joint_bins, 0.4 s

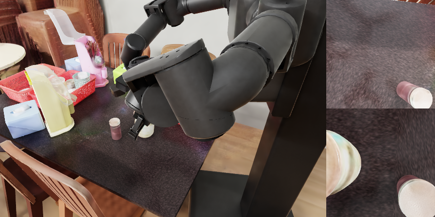R joints 104 -160 -80 -84 -133 57 -54, 365 -29 112, 0 0 -100, 64 -76 0, 81. L joints 91 116 64 -132 122 25 56, 331 167 182, 32 -11 -94, -34 -94 0, 96. Camera 169 759 700, 12 -81 -57, -99 -14 0

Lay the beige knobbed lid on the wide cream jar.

131 127 129 130 134 126 131 162 128 128 128 128 128 128 128 230
